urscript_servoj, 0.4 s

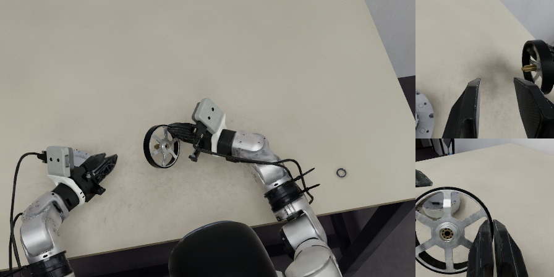R joints -34 -19 6 15 18 21 40, 408 -48 120, 65 75 -15, 75 -66 -1, 4. L joints -39 28 6 16 -34 56 -44, 390 91 122, 56 -79 -25, -62 -60 51, 31. Camera -120 73 1061, 45 -17 -88, -35 -94 0
servoj([-0.5917, -0.3388, 0.1049, 0.2684, 0.3113, 0.3637, 0.7030]) # right
rq_move(243) # right
servoj([-0.6779, 0.4887, 0.0967, 0.2776, -0.5917, 0.9851, -0.7668]) # left
rq_move(160) # left

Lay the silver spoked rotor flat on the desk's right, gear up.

servoj([-0.5744, -0.1460, -0.0667, 0.5407, 0.5185, -0.2485, 1.0355]) # right
rq_move(255) # right
servoj([-0.7852, 0.3922, 0.2441, 0.5810, -0.8072, 1.2070, -0.8888]) # left
rq_move(194) # left
